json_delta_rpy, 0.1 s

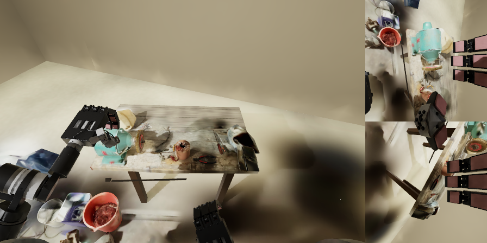R 333 -94 189, 50 77 -40, 87 -41 29, 51, tips -26 91 162, -28 142 169, -35 165 146, -31 184 120. L 603 298 439, 43 -84 -33, -82 -51 25, 65, tips -26 -97 159, -18 -165 176, -26 -185 150, -24 -204 122. Base. Camera 109 1 1013, 71 0 -71, 0 -100 0

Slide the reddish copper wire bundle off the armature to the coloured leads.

{"base": {"forward": 5.0, "left": 0.5, "turn_left": 0.1}}
